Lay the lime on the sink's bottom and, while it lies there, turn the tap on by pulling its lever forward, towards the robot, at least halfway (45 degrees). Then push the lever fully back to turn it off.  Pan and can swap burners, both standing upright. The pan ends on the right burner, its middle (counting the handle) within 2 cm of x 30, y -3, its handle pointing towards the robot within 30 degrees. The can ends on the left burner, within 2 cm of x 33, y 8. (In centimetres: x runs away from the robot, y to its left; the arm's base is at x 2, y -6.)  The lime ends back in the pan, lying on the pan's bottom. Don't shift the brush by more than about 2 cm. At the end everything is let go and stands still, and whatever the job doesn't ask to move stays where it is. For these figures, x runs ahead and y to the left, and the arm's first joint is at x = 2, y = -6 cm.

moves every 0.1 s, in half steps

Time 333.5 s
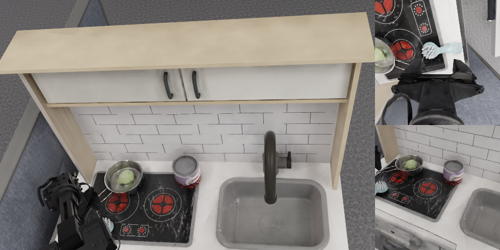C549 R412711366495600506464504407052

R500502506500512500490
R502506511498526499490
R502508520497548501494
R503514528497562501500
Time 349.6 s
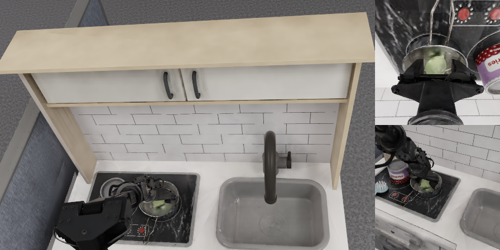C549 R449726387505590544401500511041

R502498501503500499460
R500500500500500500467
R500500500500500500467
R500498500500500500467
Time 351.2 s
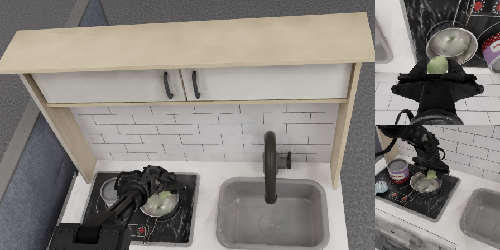C549 R459715383504590544400501508034

R609518440500506500490
R615516442500508500490
R619518443502510501490
R617522443501508503490
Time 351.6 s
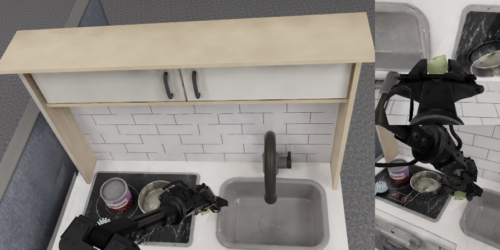C549 R481717373506589546400503508034

R610540449499506504490
R609554459499506504490
R592570485499506502490
R577582503499506502490
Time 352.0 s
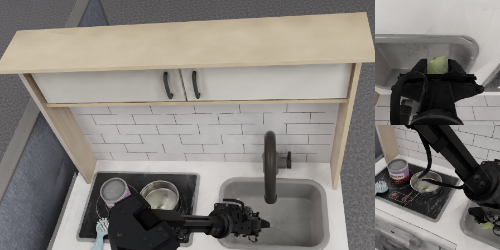C549 R500730366505589545400501510034

R552578514
R541566516
R526546511
R516532510
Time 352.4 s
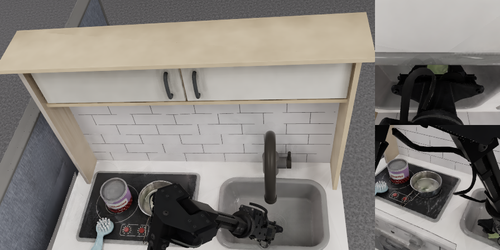C549 R506741369504590544400500510034

R510520508
R508516509
R506510506
R505504504
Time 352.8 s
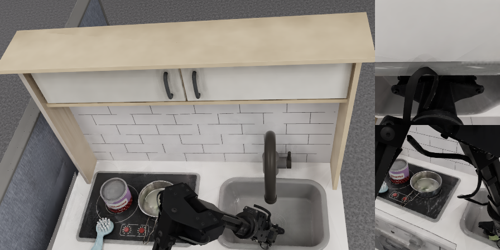C549 R507744370505589544401500511034

R505500504
R503500503
R505500504
R505500504
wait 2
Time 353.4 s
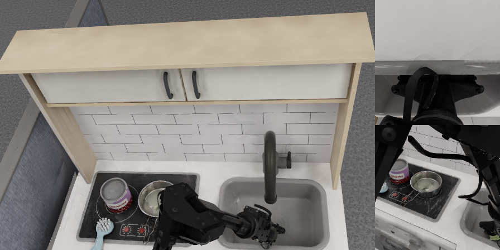C549 R508744370505589545401500511034

hold
R500500500500500500514
R500500500500500500512
R500500500500500500510
hold
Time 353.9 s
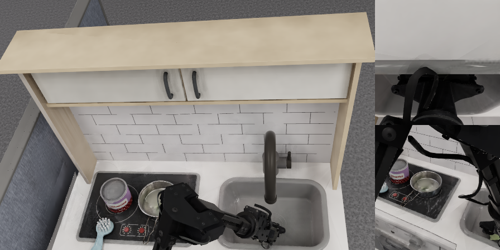C549 R508744370505589545401500511044

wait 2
R498488493500500500506
R498474489500500500506
R496444475501506498500
R494416462502510494500
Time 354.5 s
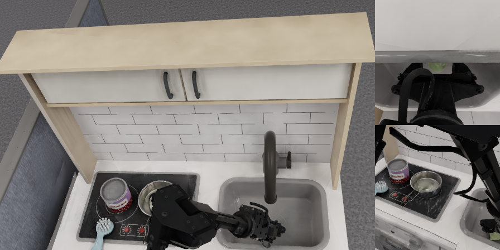C549 R508737367508589544401502514050

R499392453507528486490
R502380450509544480490
R520392454520562490494
R538404462532576500500
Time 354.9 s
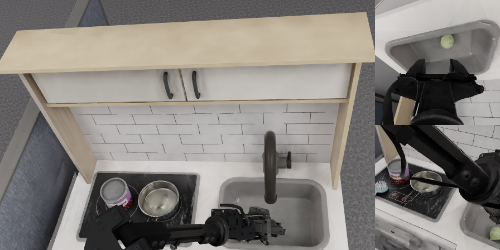C549 R511715358529584546412504548041

R550426464537582510500
R550440471540578514500
R555450483543578517500
R558452492542576519500
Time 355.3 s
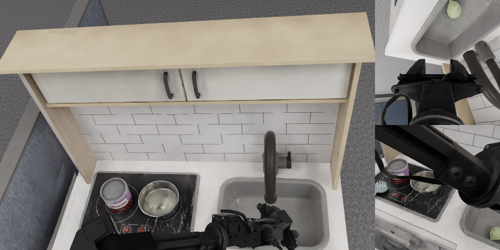C549 R521705352546576546456475586041

R558460516543570521500
R557470537543564521500
R551490574542550521500
R540512605537534521500
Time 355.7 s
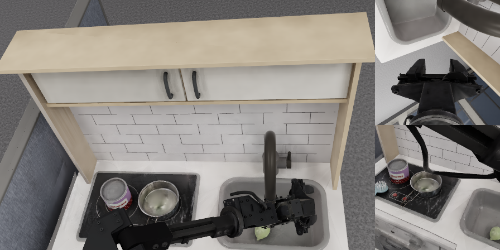C549 R533700360556569546503443582041

R525526625533514528500
R513534629531500534500
R489538612522474546500
R467542596516448552500
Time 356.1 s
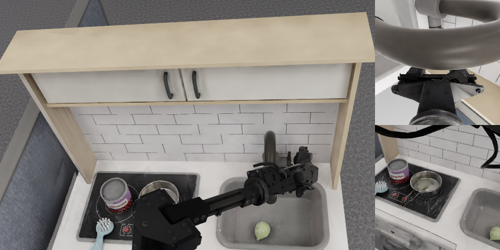C549 R534706384532571563514431571041

R468530563511448542500
R472524539506456532500
R480516521501470522500
R490510511502482513500
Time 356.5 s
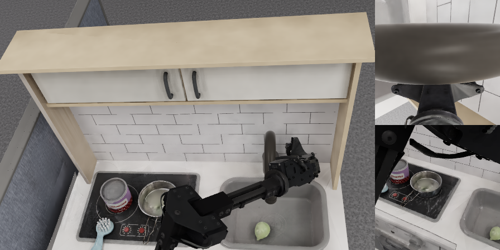C549 R528711393498572570508431572041

R495506502500492506500
hold
hold
hold
R501504504
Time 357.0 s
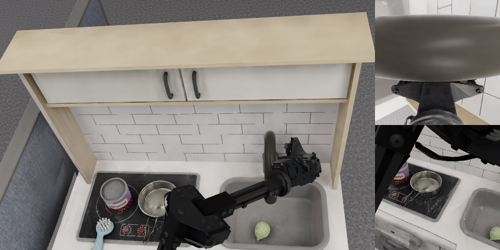C549 R528711394496572570507431572041

R501512509
R500522517
R499528523
R497524520
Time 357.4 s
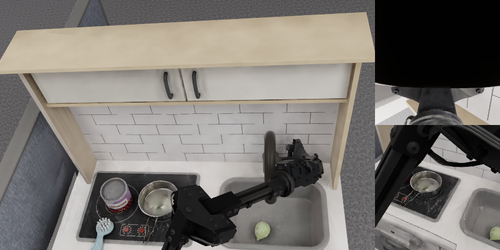C549 R529715395495572569508431572041

R496518518502498501500
R496506501502498501489
R497502484500498500489
R496508473500500500487
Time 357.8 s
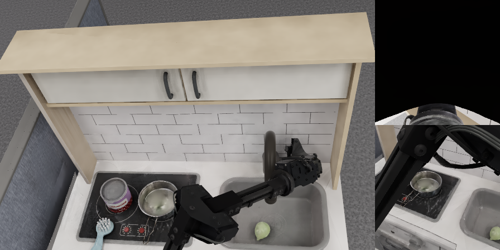C549 R528716397494571571506430571029

R492518468498500499492
R493524466
R496528469
R496530473
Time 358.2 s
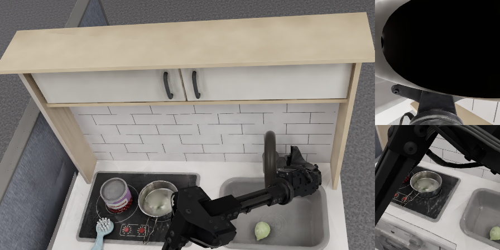C549 R527718392494570572506429570024

R496530475
R497520484
R498516489
R499512491
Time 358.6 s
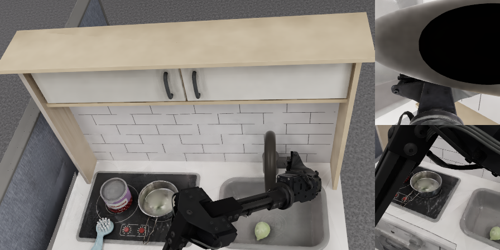C549 R527719391494569572506429570024

R499512491
R499512491
R499512491
R498510493
R499504497
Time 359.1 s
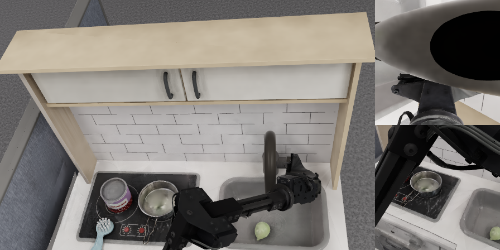C549 R527720390495570571507429570024

hold
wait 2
R498494506
R497486514
R495478520
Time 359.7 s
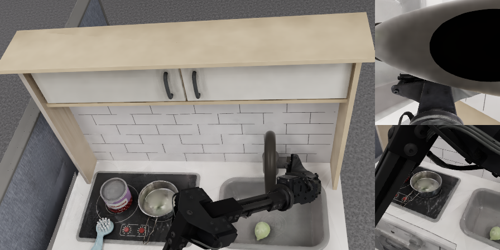C549 R527721390495571570508430571024

R493472527
R492468529
R491464533
R493462533
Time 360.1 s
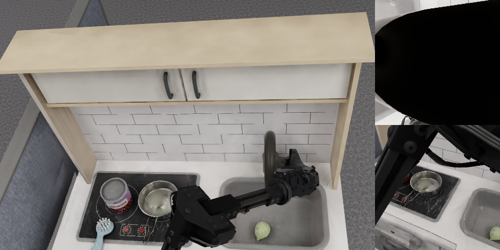C549 R526719392494572569510432573024

R495462534
R500464538
R500466542505496498500
R499470540505496498500
